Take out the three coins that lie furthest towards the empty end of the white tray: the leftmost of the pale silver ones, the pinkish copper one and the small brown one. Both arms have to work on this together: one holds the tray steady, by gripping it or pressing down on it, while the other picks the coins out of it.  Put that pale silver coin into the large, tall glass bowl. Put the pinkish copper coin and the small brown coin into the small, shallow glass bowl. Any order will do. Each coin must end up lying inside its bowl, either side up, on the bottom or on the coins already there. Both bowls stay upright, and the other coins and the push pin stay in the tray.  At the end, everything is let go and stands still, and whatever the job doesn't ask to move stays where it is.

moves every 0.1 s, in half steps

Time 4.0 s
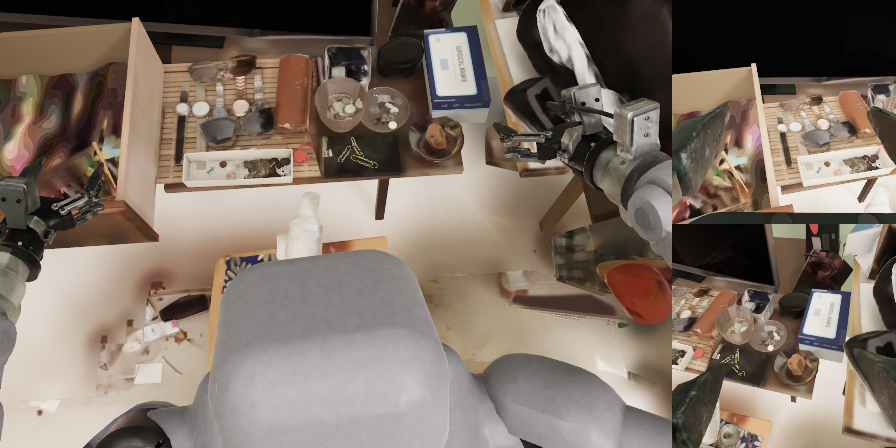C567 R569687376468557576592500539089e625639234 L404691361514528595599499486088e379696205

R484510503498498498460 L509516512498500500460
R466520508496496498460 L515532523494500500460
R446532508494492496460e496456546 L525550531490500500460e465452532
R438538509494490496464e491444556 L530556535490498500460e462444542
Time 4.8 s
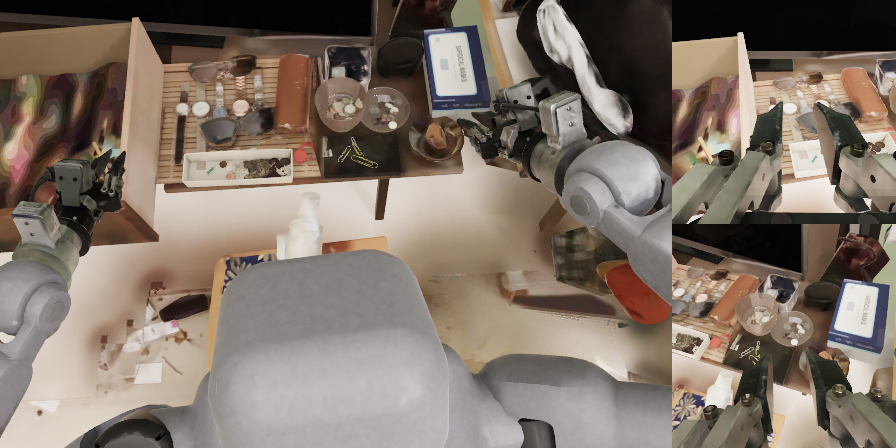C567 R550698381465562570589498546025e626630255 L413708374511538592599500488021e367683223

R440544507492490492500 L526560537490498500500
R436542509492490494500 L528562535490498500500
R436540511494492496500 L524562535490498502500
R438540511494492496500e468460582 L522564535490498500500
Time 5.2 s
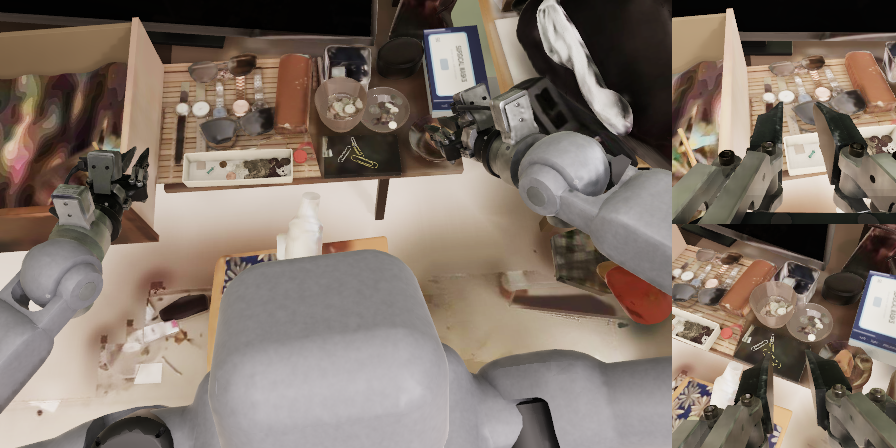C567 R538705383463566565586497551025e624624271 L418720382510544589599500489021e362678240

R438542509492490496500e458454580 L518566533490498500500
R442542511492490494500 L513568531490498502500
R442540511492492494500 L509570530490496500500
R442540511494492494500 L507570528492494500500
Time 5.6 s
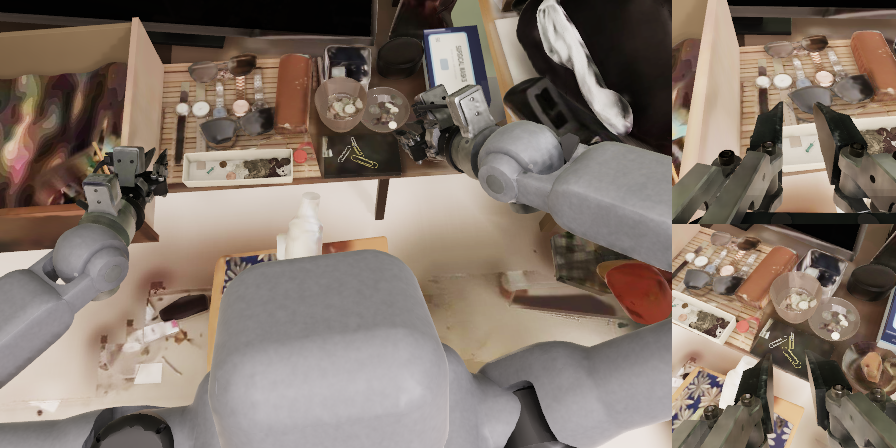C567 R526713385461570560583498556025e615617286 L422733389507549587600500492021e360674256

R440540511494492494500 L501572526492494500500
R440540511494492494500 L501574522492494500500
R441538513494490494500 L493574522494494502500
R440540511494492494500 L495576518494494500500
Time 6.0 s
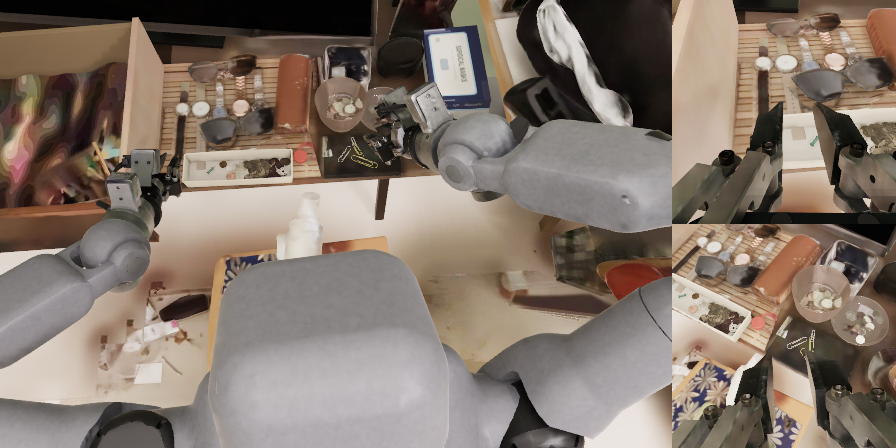C567 R514720388461574554579497561025e604613301 L422746394504552585600500496021e361674269

R440538511494492494500 L489576519494492500500
R440540511494490494500 L491576518494492500500
R441538513494492496500 L489576517494492502500
R441538513494492496500 L489576517494492502500
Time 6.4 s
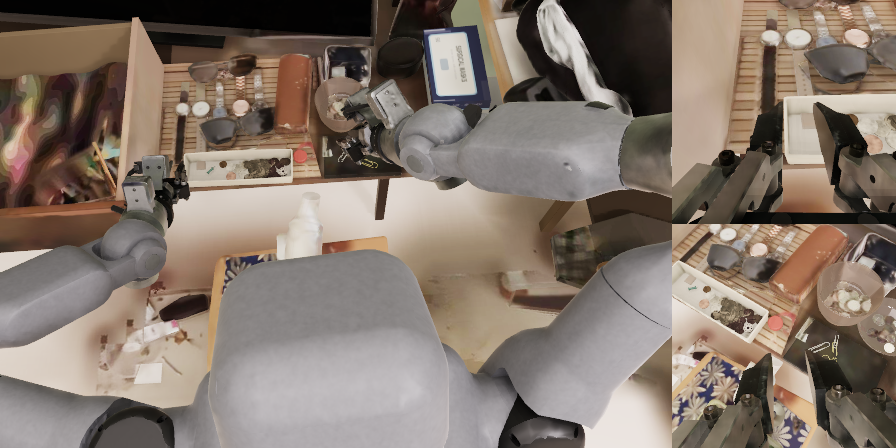C567 R502727390460578549576497565025e592612313 L421761398499555584600500501021e363676280

R438538511494492494500 L491566514494494500500
R439538513494492494500 L491556512494496500500
R438538511494492496500 L492530506
R441538513494492496500 L496512502
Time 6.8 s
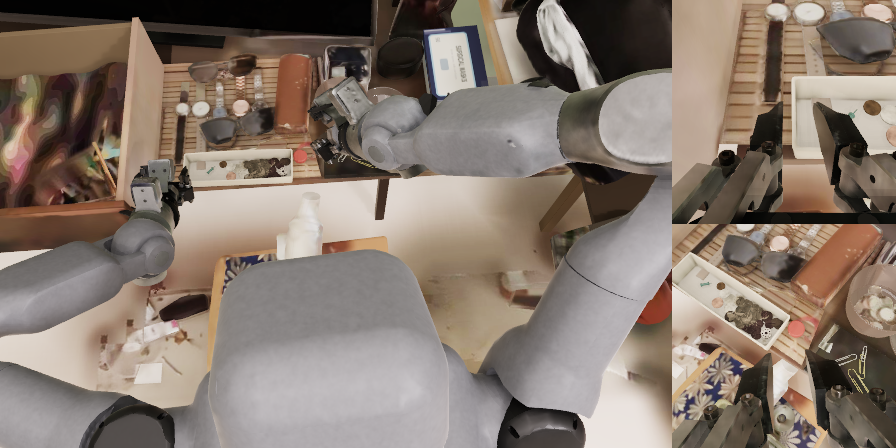C567 R490734393460581544572498569025e580614324 L420769400497557582600500503021e365678286

R440538511494492494500 Le504488510
R441536513494492494500 Le505486512
R438536511494492496500
R441536513496492496500
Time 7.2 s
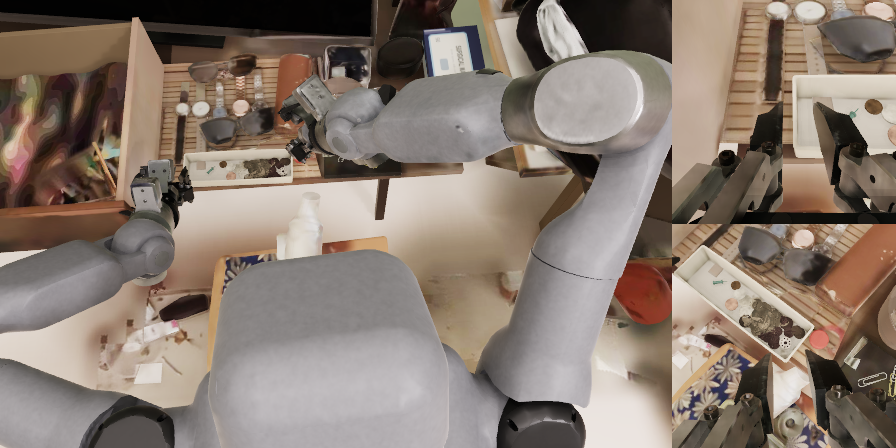C567 R480740395461584539568498573025e569617331 L419770400497558582600500503021e365677287

R438538511496492496500e460544546
R439538513494492496500e466552546
R442534511494494498500
R450528510496494498500
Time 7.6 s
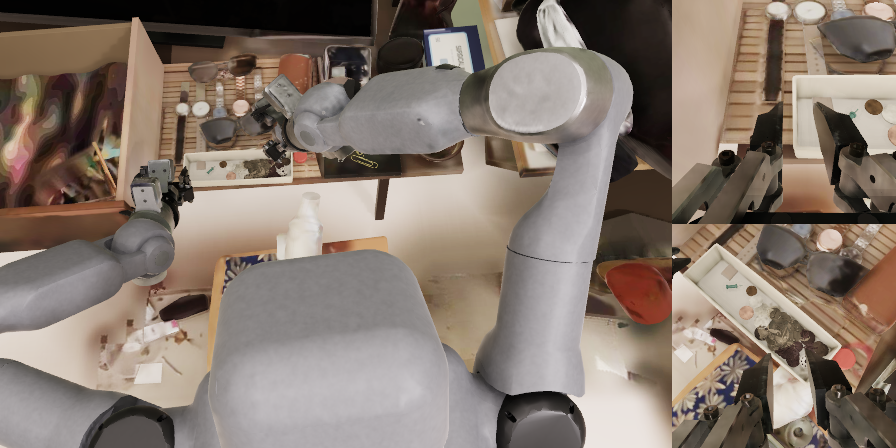C567 R467748398461586533564499577025e560626339 L420770400497558582600500503021e365677287

R460524506496494496500e481540527
R478514505e501536522
R478510503
R480510505498498500500
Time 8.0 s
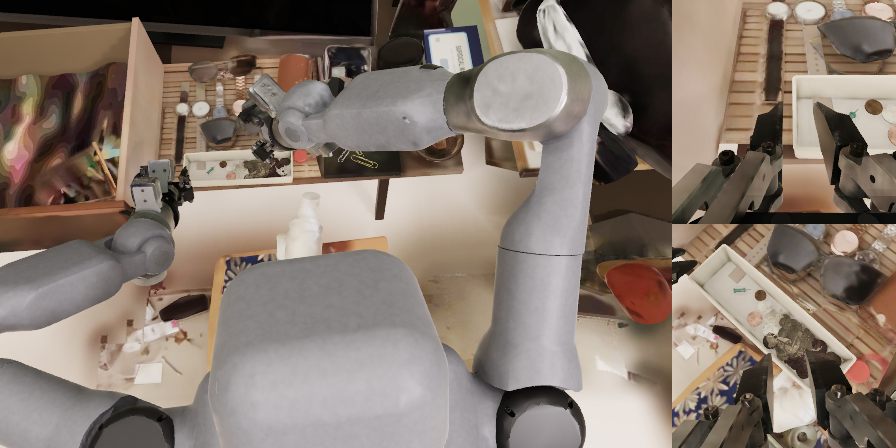C567 R462751399462587531562499578025e558632343 L420770400497558582600500503021e365677288

R480512503 Le502490506
R484510503498498498500e499526514 Le502490508
R486510501e503528514
R484508503
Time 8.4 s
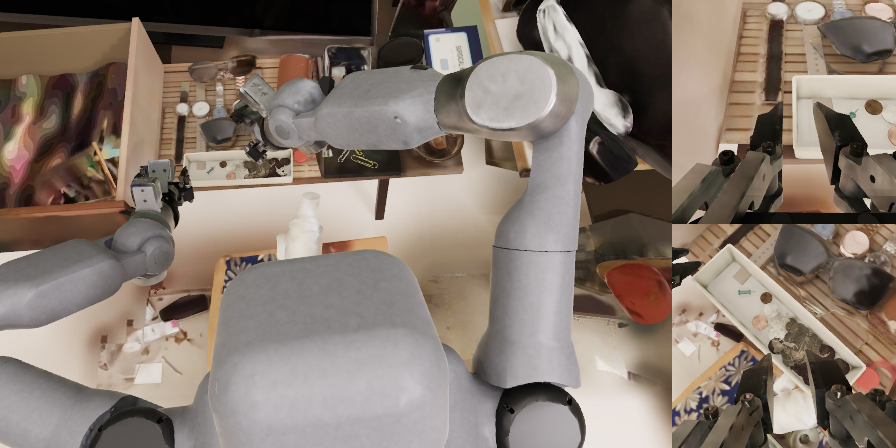C567 R459753399463588530561500579025e556636345 L420770400497557582600500503021e365675288

R486508503498498500500
R486508501
R492506500
R496504498
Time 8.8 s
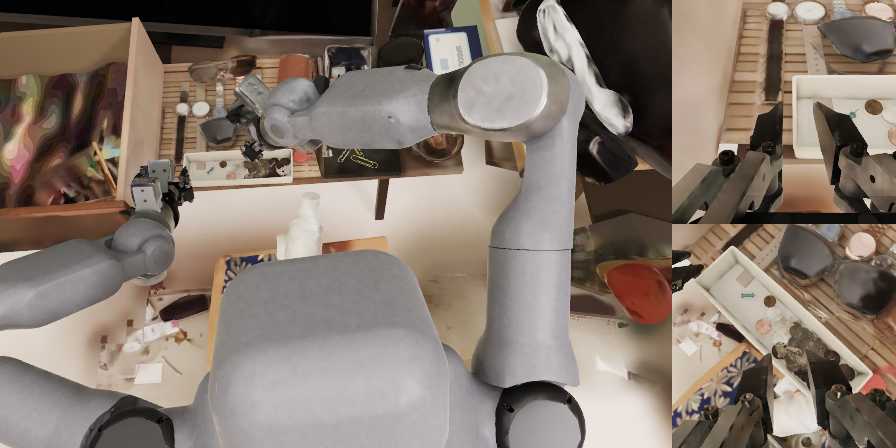C567 R458754400463588529561500579025e555637346 L420770400497558582600500503021e365675288

Re506510504
Re506510504
hold
hold
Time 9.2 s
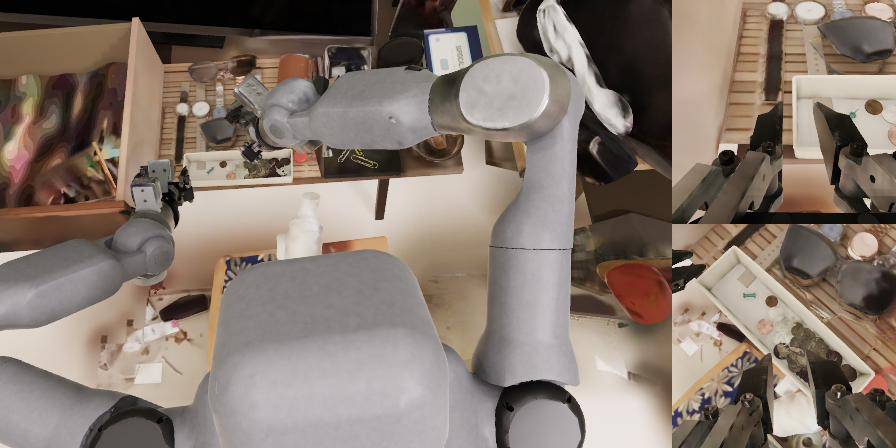C567 R457754399462588529561500580025e555639347 L420770400497558582600500503021e366675289

hold
R492514506 L500504498501496514500
R480528511500498500500 L502506498499494528500
R468542511500496500500 L514516501495496528500
R465550514500496500500 L508522506495496528500
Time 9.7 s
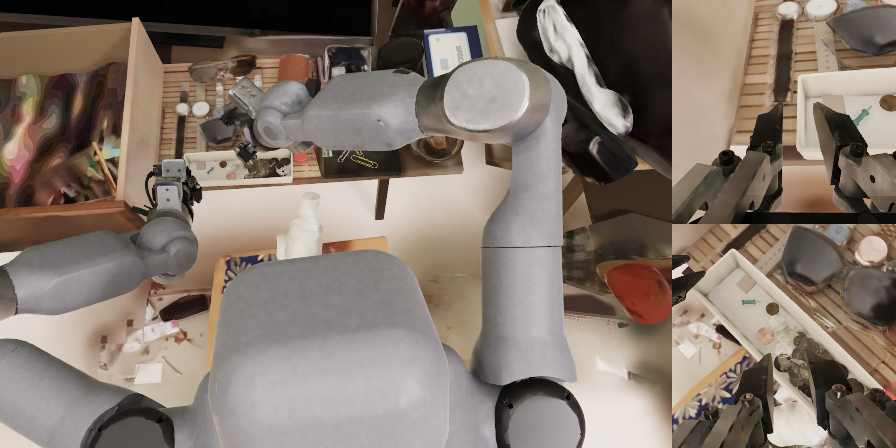C567 R453760402462588528559500580025e551643348 L420771401483556581598518508021e370676298

R463554514500496500500 L499530516495500516500
R463554514498496500500e469560517 L497534524492504504500
R467554514e475564517 L485530525494502502500
R470548511498498500500 L493524522496502500500
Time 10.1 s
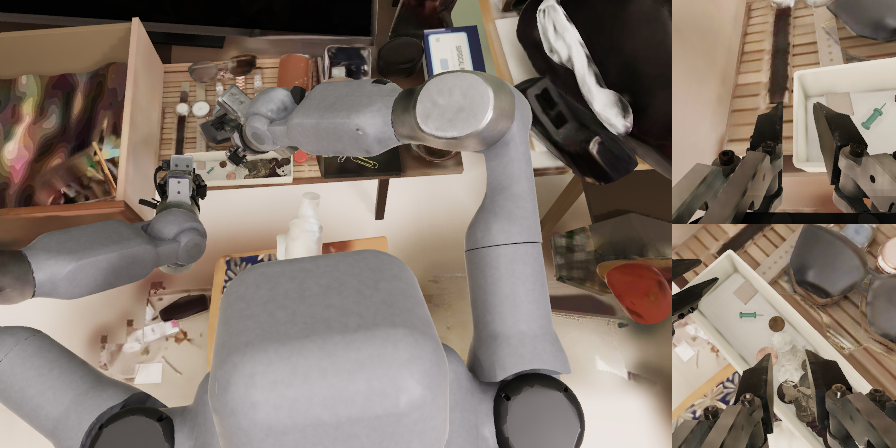C567 R447770405461588527558500582025e545653352 L419777405483559579597522505021e374677304

R480532503 L495518514
R488528503 L496506506e507492512
R492528504e498536506 Le506490510
R492530500e502538508
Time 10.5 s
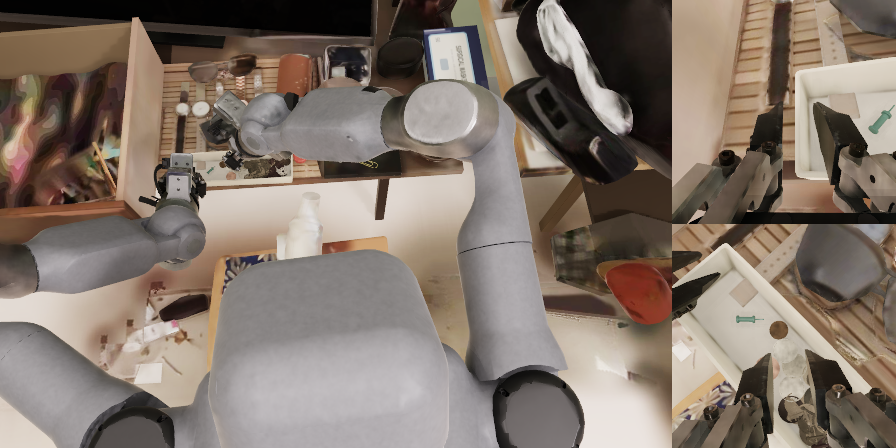C567 R444776406462588527557499582025e543659353 L419778407483560578597522505021e375676306

R490522498
R494518500 L502500500500500500494
R494514500 L502500500500500500494
R494516498 L500500500500500500490
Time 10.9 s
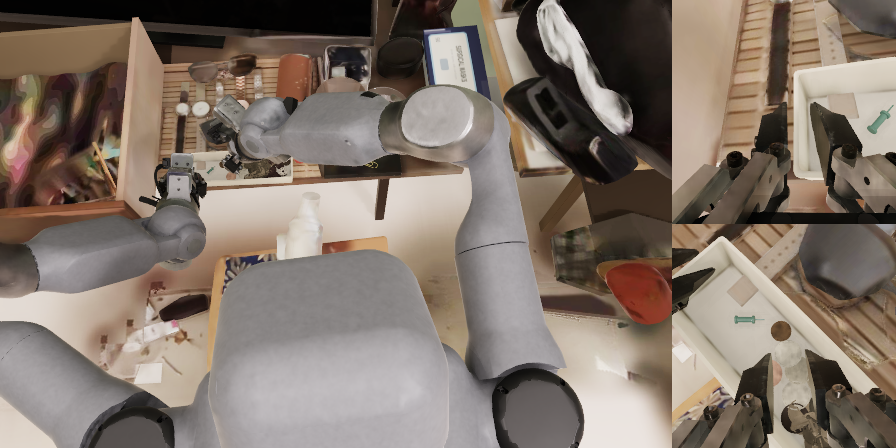C567 R443779407462588527557500582025e542664353 L419778407483560578597522505015e375676306

R494516500e504524504 L498500500500500500491
R494516500e504526504 L498500500500500500492
R496510498 L498500500500500500495
R500504500 L498500498500500500495
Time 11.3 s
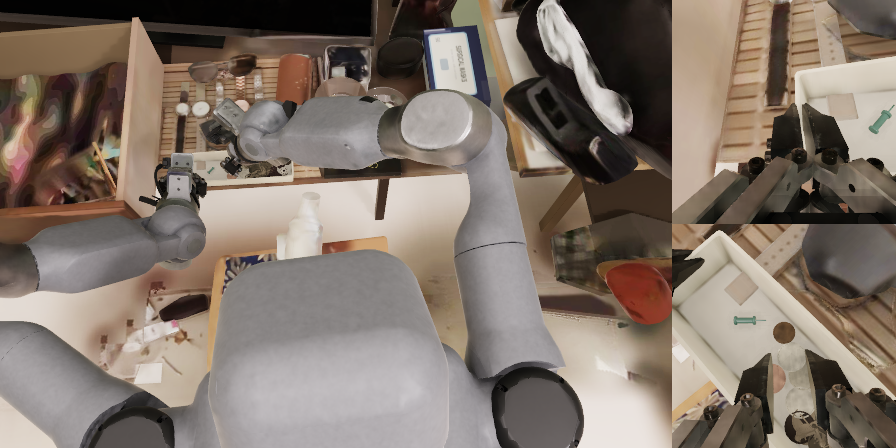C567 R443781407462588527557500582025e542667354 L419778407483560578597522504005e375676306

hold
hold
L498500498500498500504
hold
hold
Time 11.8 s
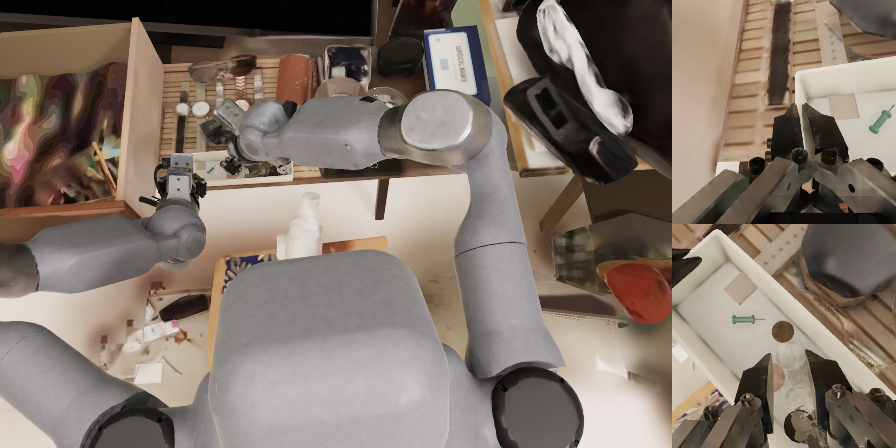C567 R443781407462588527557500582025e542667354 L419778407482560578597522505005e375676306

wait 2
R498504500
R498510502
R498514502
R498514500
R502512494
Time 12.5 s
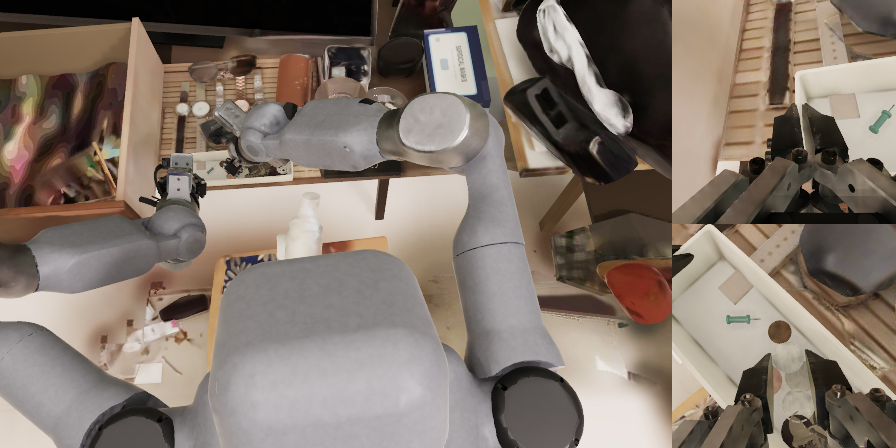C567 R443783408461588527557500582025e542669354 L419778407482560578597522505005e375676306

R506510490e514514503
R505510488e514516503
R506510490
R504510490
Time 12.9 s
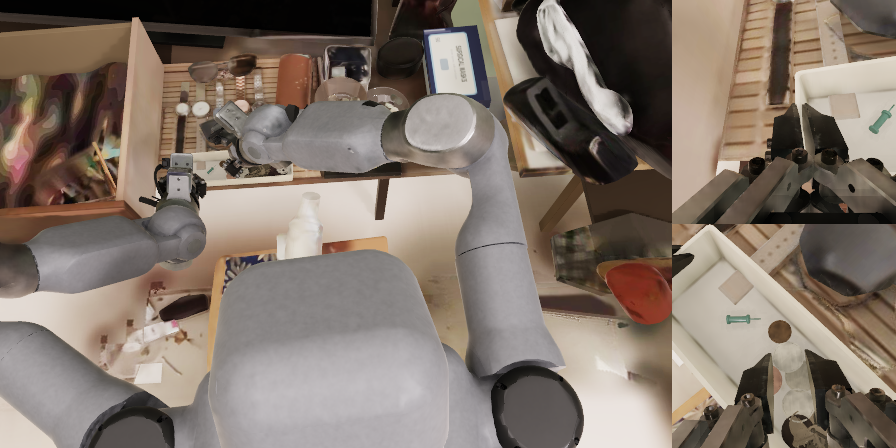C567 R443783408461588528557500582025e544670354 L419778407482560578597522505005e375676306

R504510490498498498494
R504510490498498498494
R506510492498500498488
R506510494500500498489
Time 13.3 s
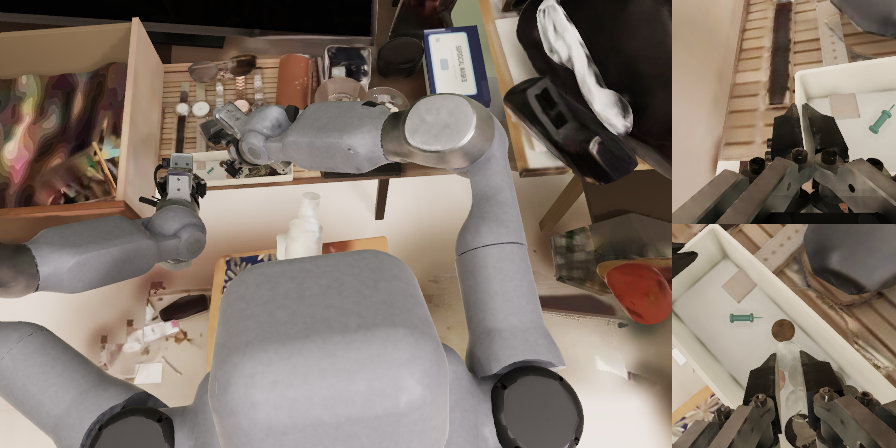C567 R442784407460588527557500582017e544670354 L419778407482560578597522505005e375676306

R506508494500500498490
R506508496498500498492
R506508496498500498495
R506508496500500498495
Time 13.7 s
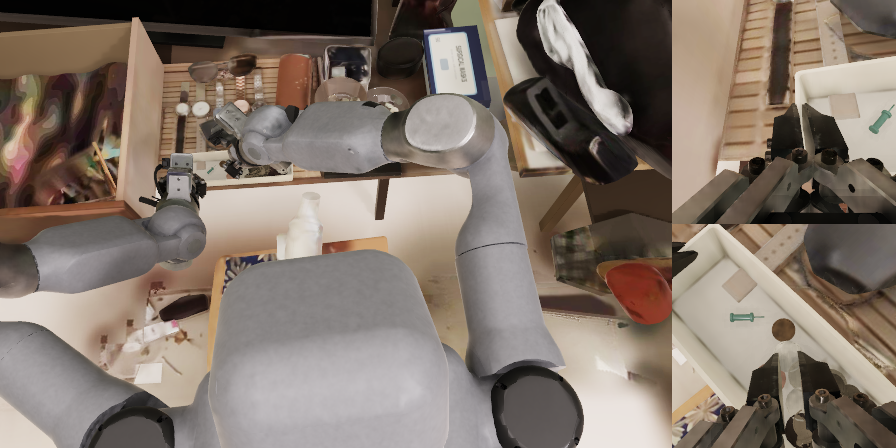C567 R443784407460588527557500582015e544670354 L419778406482560578597522505005e375676306

R506508496500500498504
R506508496
R506508496
R506508496
R506508496
R506508496
R506508496
R506506496
R506506496
R506508496
R506508496
R506506496
R506506496
R502490500
R500474504
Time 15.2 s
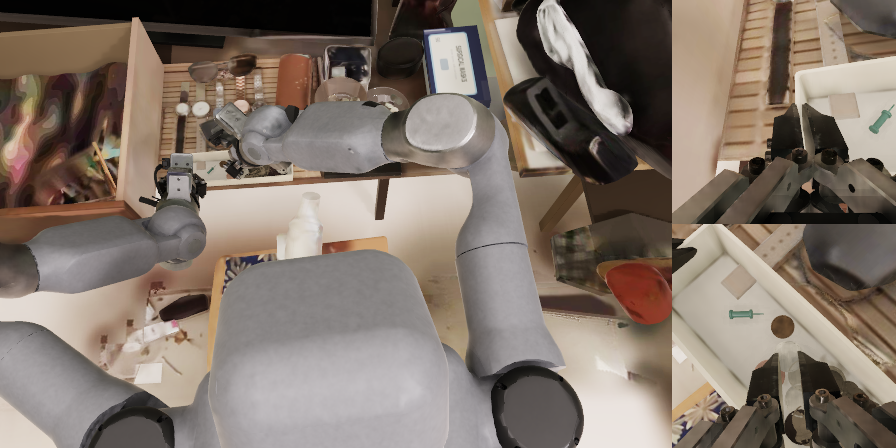C567 R443783407462588527557500582015e545669354 L419778406482560578597522505005e375676306

R504444502
R508418500
R525420511
R537434520500500500500
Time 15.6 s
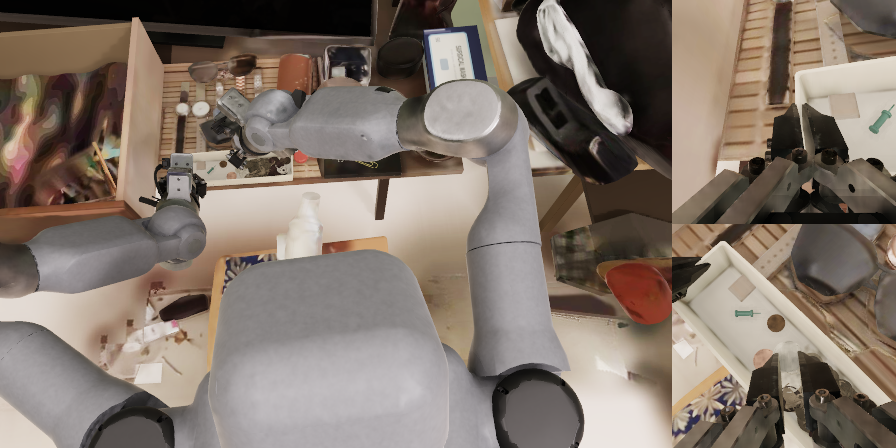C567 R448772406462589526557500582015e549661353 L419778406482560578597522505005e375676306

R549448532e526446491
R552454538500500498500e520446489
R558460541
R556462544502502498500
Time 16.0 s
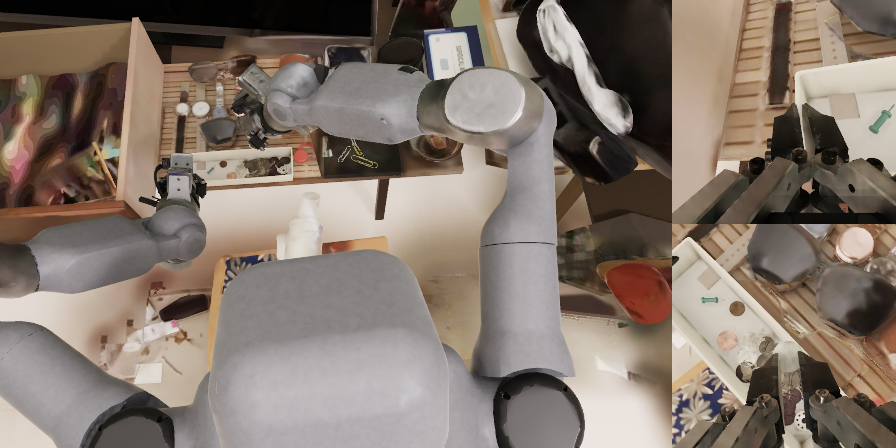C567 R459765412464590524556501583015e555653352 L419778406482560578597522505005e375676306

R558464543500502498500e513460487
R554464542500500498500e505456486
R558466547502500496500
R560472545
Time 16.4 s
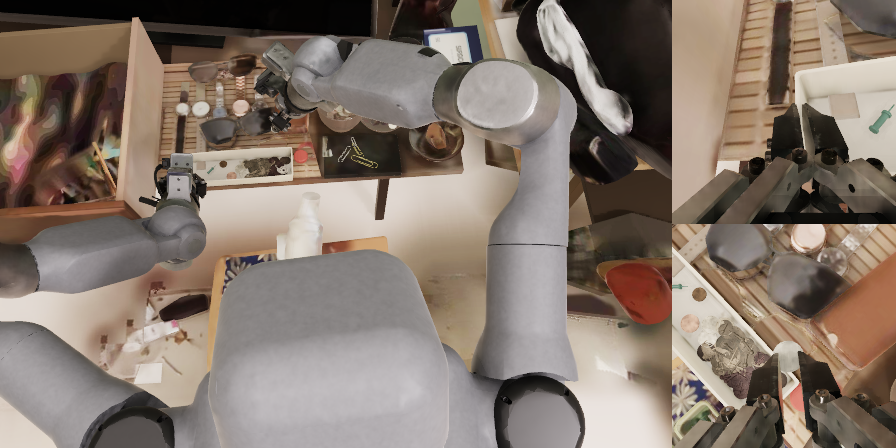C567 R471761419466591522556501583015e557647350 L419778406482560578597522505005e375676306

R560476545500502498500
R560480543500502496500e498472490
R558482545e490470490
R562484545502500496500
